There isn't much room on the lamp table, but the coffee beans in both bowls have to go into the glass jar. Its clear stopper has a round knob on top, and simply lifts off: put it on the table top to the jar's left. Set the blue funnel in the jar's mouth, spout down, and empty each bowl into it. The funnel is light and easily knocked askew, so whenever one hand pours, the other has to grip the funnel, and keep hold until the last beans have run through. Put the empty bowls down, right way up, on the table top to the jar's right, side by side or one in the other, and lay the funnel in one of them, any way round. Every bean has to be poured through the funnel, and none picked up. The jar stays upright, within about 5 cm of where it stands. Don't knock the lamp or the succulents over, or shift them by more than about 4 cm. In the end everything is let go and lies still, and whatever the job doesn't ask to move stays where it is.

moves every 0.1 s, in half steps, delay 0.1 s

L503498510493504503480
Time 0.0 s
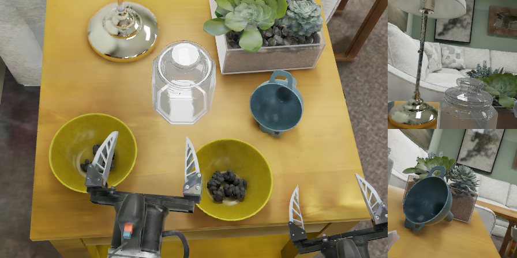C564 R571693318483492598595471514105e603626215 L497665324509489599599489490105e495625186

L505496522484506505480
L505486532478510510488
L509484537473512514500
L510478541473514514500
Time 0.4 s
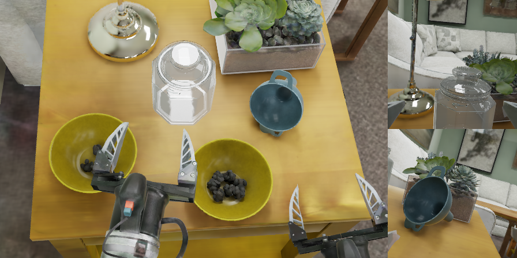C564 R571693318483492598595471514105e603626215 L499666330516507598599493485086e491625186

L511476542472514512500
L512474547472514512500
L513472548473514514500
L512472550473516514500
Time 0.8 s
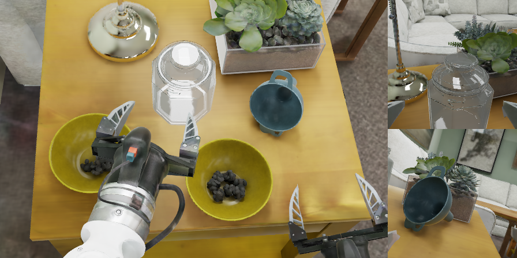C564 R571693318483492598595471514105e603626215 L501665338523532592597497477086e484625192

L512472550473516514500
L510472551473514514500
L512472550476514512500
L507474538486508508500
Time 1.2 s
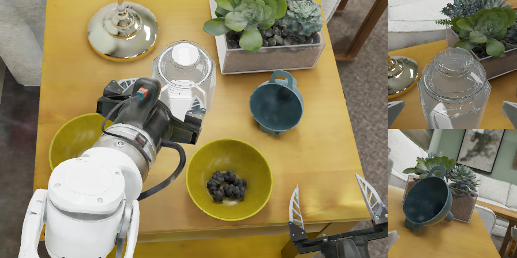C564 R571693318483492598595471514105e603626215 L504662346529554579594499466086e477625207

L502482532488506507500
L506492523485508507500
L503486526488506507500
L502488522489504506500
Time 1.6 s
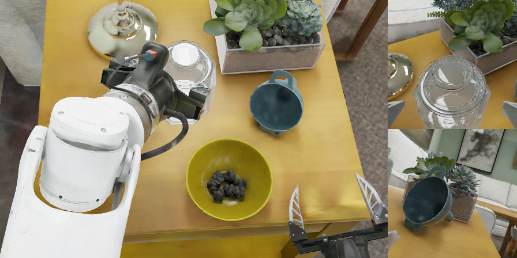C564 R571693318483492598595471514105e603626215 L504661350529563572593500463086e473623218

L502492516493504503500
L500492516494504505500
L500494516491504505500
L502492519491506505500
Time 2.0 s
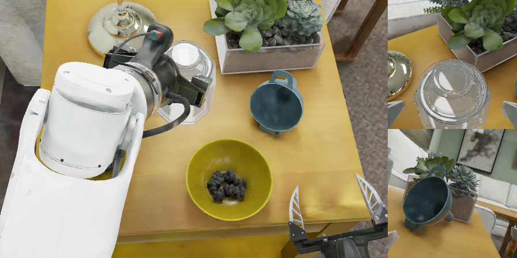C564 R571693318483492598595471514105e603626215 L505660353530568567592499460086e472621226

L500492516495504504500
L499494508
hold
hold
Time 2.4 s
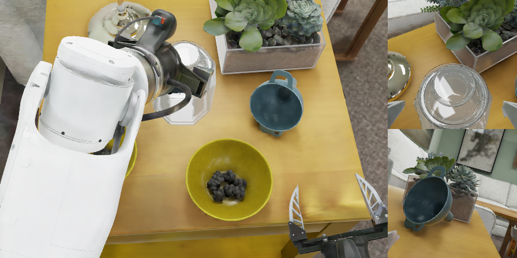C564 R571693318483492598595471514105e603626215 L506659355530570565591500458086e471619230

hold
R497496505498496491460 L503514513
R492492512496490485460 L509528524
R493484516495486478460 L515532529
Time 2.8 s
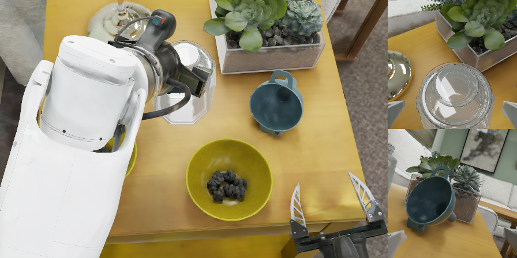C564 R569692320479494598592467518073e607626213 L506662357530570565591500458086e472619232

R494484518492484471462 L517532530
R492480519493482469475 L514528530
R491478517493480469490 L515528529
R492480519493480469500 L514526527
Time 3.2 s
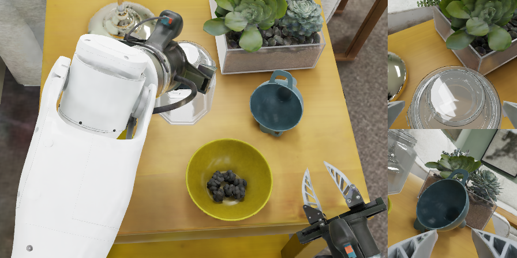C564 R566689324467506594580449532037e618624209 L508668362530570565591500458086e475618236

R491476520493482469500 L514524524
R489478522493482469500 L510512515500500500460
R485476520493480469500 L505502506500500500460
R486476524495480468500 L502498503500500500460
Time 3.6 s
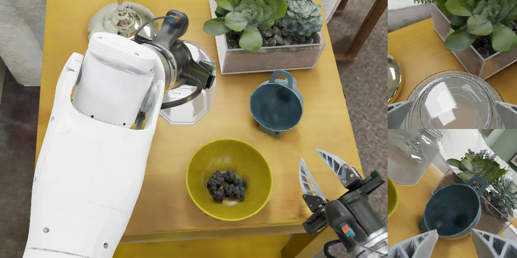C564 R563686328457521588562436545037e627620210 L510671365530570564591500458054e477618239

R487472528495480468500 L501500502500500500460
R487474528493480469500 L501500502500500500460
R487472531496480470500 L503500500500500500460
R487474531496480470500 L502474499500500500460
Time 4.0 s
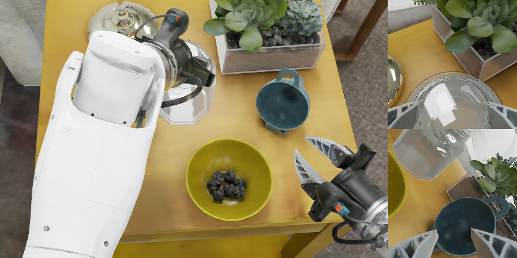C564 R560683332452536580539427557037e634617215 L510671366530570565591500458052e477618240

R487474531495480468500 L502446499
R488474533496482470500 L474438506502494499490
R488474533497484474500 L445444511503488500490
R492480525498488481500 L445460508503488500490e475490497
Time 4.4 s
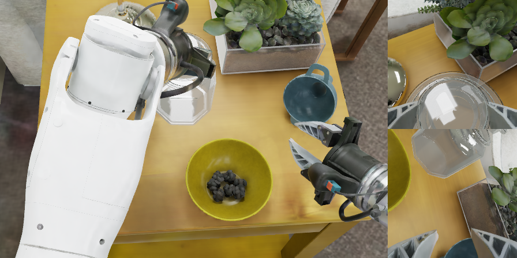C564 R557681336451551571515425564037e637614224 L506663365527571565592500462052e475617239

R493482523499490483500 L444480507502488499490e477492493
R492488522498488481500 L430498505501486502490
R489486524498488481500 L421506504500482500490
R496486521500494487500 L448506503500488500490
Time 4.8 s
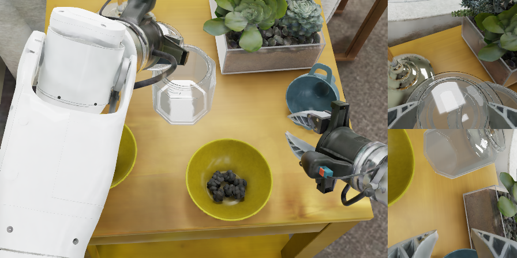C564 R555679339453559565499426567037e637612231 L493661366520571568596500471052e472616238

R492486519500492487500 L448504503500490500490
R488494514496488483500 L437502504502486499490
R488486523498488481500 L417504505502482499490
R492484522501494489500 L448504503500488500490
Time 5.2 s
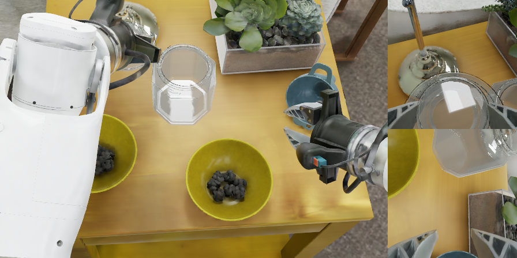C564 R554679342455566560486429569037e636610237 L482663367515571569598500480052e471616237

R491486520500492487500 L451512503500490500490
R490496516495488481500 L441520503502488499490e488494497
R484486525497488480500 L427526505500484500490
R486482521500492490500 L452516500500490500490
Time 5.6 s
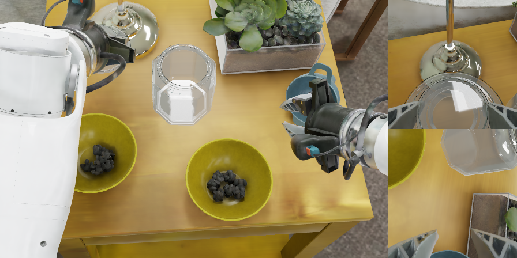C564 R553679344460574555473433569037e634608244 L471667367508571570599500488052e470616237

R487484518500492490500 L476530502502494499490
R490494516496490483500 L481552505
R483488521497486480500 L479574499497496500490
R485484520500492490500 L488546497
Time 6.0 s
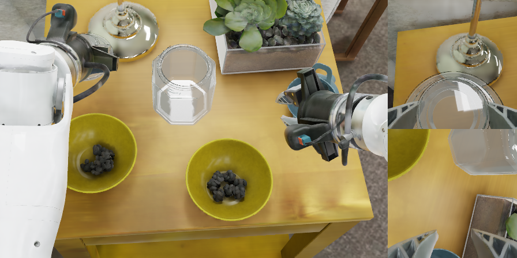C564 R551678346465579550461439569037e630606251 L466677367506571570600500492052e471616237

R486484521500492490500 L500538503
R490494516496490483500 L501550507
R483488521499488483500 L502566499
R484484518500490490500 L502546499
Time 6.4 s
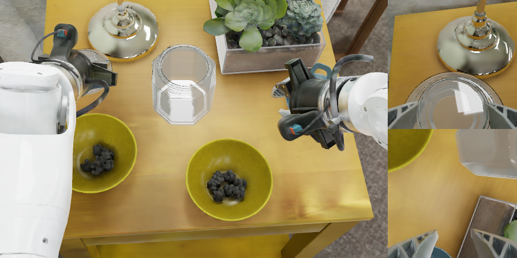C564 R550677349470584546451445567037e626603258 L465688367506571570600500492052e473616239

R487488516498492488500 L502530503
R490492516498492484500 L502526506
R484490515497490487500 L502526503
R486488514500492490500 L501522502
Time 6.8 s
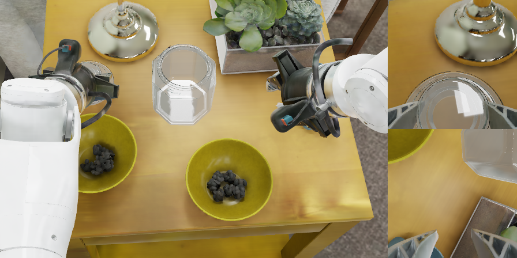C564 R548676351476587542442452566037e621601263 L465695367506571570600500492052e474616241

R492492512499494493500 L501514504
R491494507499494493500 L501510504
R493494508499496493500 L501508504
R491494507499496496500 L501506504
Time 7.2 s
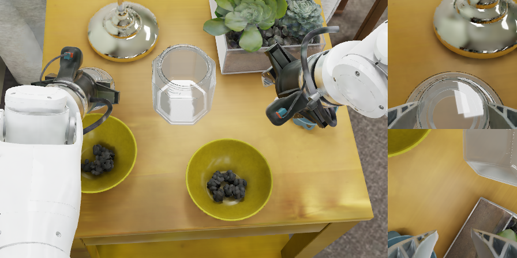C564 R548675353479589541437456564037e618599266 L465698367506571570600500492052e475615243

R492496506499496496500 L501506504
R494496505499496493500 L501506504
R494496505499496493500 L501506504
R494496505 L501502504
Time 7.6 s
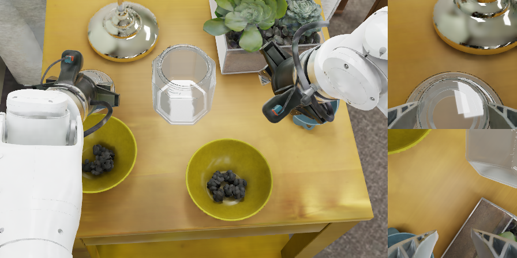C564 R547675354482590539434459563037e615598268 L465700367506571570600500492052e476615244

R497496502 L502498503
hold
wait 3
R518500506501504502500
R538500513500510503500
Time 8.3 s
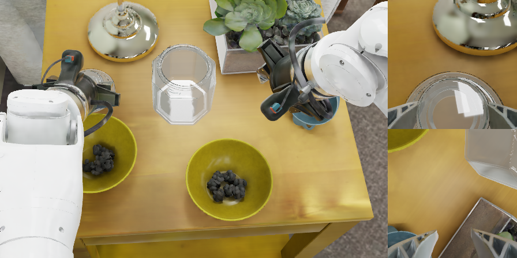C564 R547674354482590540434459563037e615597268 L465700368506571570600500492052e476614244

R557502516498514501500
R557504516499514498500
R548506512499512498500
R539504510498510501500
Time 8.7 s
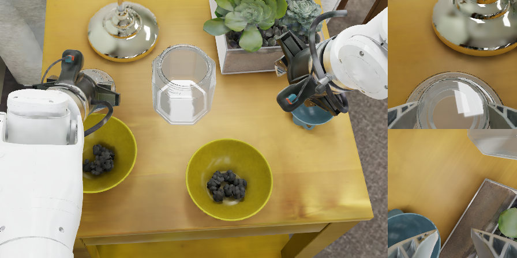C564 R556674358485590541439459568037e618597268 L465700368506571570600500492052e476614244

R528504506498508501500
R524504504500508500500
R521504504500506500500
R521504504498506501500
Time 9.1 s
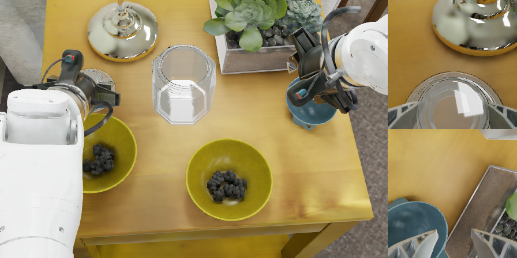C564 R560674359486590542442459570037e619597267 L465700368506571570600500492052e476614244

R518504503
R517504502
R517504502500504500500
R518504503
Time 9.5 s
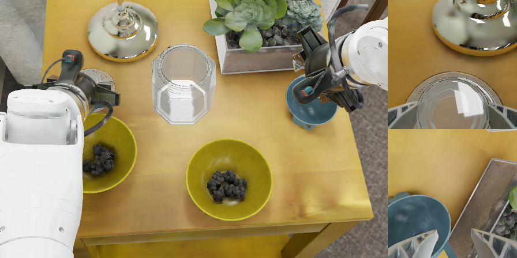C564 R563674360487590542443459571037e620597267 L465700368506571570600500492052e476614244

R512504503500504500500
R508502501
R506502501
R504502499
